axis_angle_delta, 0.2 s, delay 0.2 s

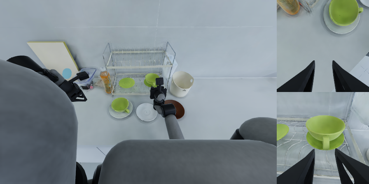R 563 -49 95, 96 13 -25, 14 -99 1, 38. L 400 355 171, 21 -31 -93, -74 -67 7, 34. Base. Camera 63 61 563, 70 1 -72, 0 -100 0

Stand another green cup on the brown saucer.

right position: 0.9 0.0 -0.3; rotation: -0.56 -0.58 -0.60 0.3; gripper: 4.0
left position: 0.0 0.0 0.0; gripper: 3.5
